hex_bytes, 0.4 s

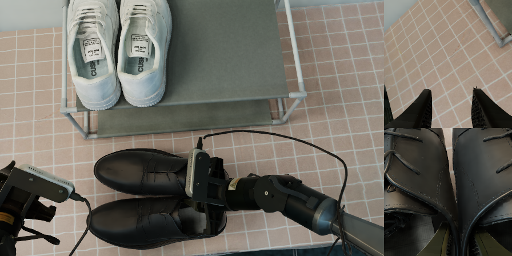R -7 831 109, -67 74 7, 10 -1 100, 13. L -296 702 133, -15 67 72, 80 51 -31, 28. Camera 956, 0 96 29, 100 0 0

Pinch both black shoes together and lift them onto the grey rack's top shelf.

81B7B129F63A8F09E8FFF800800800800800800B90
